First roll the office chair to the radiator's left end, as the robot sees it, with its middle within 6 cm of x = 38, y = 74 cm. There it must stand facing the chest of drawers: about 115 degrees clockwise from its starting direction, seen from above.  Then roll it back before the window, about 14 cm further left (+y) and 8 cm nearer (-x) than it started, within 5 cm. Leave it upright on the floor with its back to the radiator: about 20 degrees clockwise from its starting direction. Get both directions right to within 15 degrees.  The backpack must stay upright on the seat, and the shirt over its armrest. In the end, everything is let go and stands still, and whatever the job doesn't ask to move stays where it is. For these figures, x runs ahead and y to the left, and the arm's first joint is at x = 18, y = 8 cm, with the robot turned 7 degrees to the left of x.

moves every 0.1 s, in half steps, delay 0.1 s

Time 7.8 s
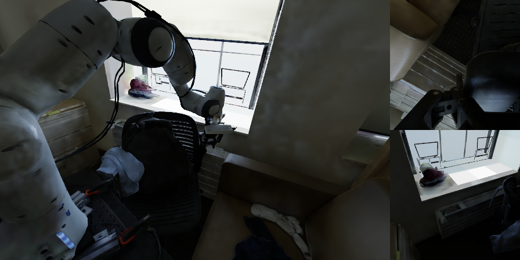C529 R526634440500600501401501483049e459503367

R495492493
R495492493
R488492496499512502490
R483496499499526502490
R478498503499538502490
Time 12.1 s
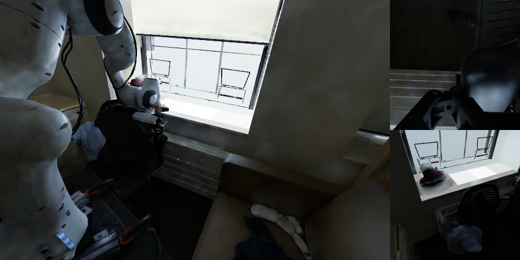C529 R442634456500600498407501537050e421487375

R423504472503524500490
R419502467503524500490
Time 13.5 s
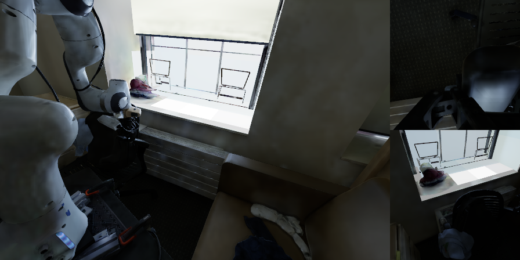C529 R409634436500600498417501556049e406478366

R430502466504530498490
R424498464504532501490e453488479
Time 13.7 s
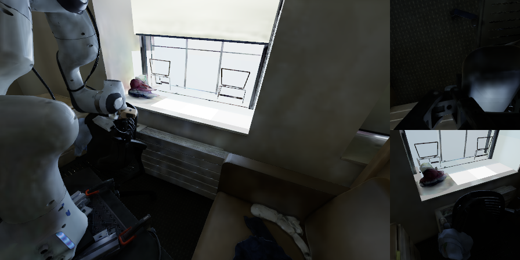C529 R405634433500600498419501559049e404477365

R415496459506538499490
R428498469506534499490
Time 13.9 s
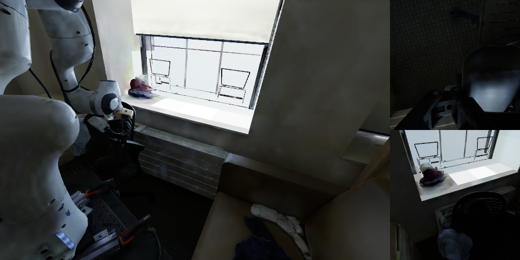C529 R402634430500600498421502561049e403476364

R425502469506540499490e451494482
R411506461506550499490
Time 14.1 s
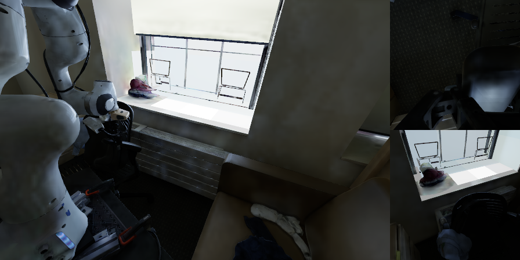C529 R397634426500600497424502565049e400475362

R422508469506544499490
R421502471506550499490e448498479
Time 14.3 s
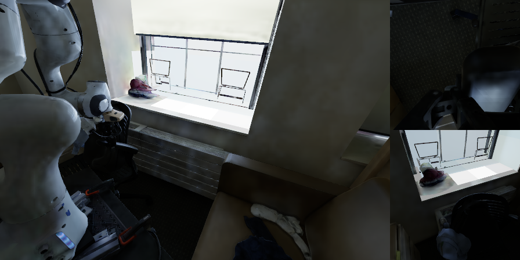C529 R392634422500600497428502569050e398474360

R415502466506562499490e439498475
R429504474506554499490
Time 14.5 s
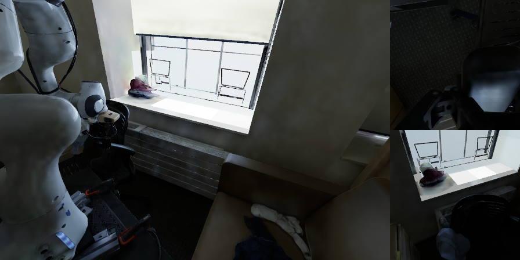C529 R389634420500600497431502572050e396473359

R429502474506558499490
R435506477506562499490
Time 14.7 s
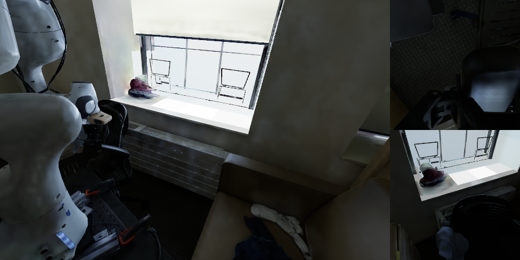C529 R380634415500600497440502580050e391473357

R456504488506554499490
R453502486506560499490
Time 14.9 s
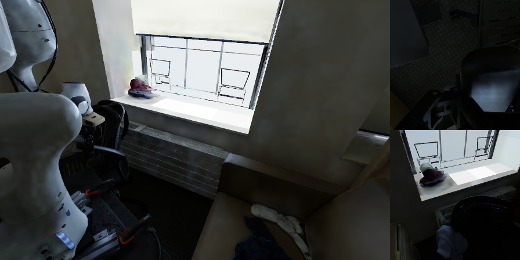C529 R376634412500600497446502584051e389472355

R443502478507578498490e450502473
R440504479507580498490e446506475
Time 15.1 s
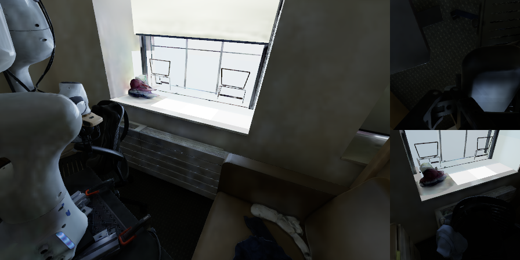C529 R373634411500600497448502585051e388472354

R423508472506578499460
R420508473506576499460
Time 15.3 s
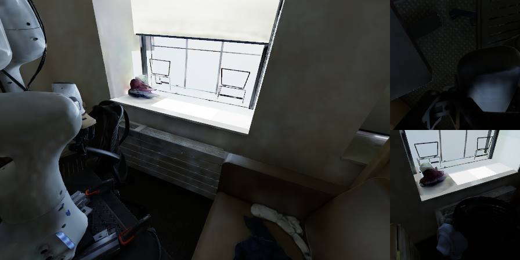C529 R370633408500600498459502591053e386472352

R438510485506582499460e443512478
R413510478506596499460e428514469
